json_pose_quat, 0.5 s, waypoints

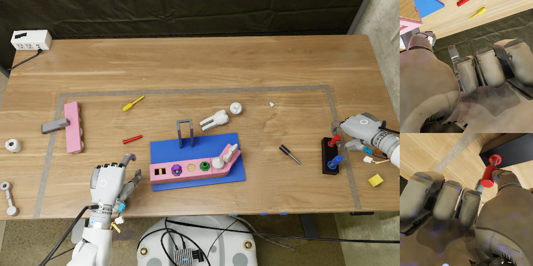R 504 -470 78, 12 2 -99, -99 -6 -12, 16, tips -60 -152 225, -58 -178 226, -31 -146 129, -10 -149 126, 9 -156 117. L 438 176 109, 61 -28 -74, 79 26 55, 28, tips -51 146 218, -50 183 219, -20 149 122, 1 151 118, 20 157 110. Camera 107 0 1036, 42 -2 -91, -6 -100 0
{"right": {"position": [0.504, -0.470, 0.078], "rotation": [0.048, -0.729, 0.682, -0.039], "gripper": 0.016, "thumb": [-0.060, -0.152, 0.225], "index": [-0.058, -0.178, 0.226], "middle": [-0.031, -0.146, 0.129], "ring": [-0.010, -0.149, 0.126], "little": [0.009, -0.156, 0.117]}, "left": {"position": [0.438, 0.176, 0.109], "rotation": [0.345, 0.600, 0.715, 0.094], "gripper": 0.028, "thumb": [-0.051, 0.146, 0.218], "index": [-0.050, 0.183, 0.219], "middle": [-0.020, 0.149, 0.122], "ring": [0.001, 0.151, 0.118], "little": [0.020, 0.157, 0.110]}}

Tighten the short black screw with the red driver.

{"right": {"position": [0.504, -0.470, 0.073], "rotation": [0.047, -0.728, 0.683, -0.037], "gripper": 0.000, "index": [-0.058, -0.177, 0.226]}, "left": {"rotation": [0.344, 0.600, 0.716, 0.093], "gripper": 0.030, "thumb": [-0.051, 0.147, 0.218]}}
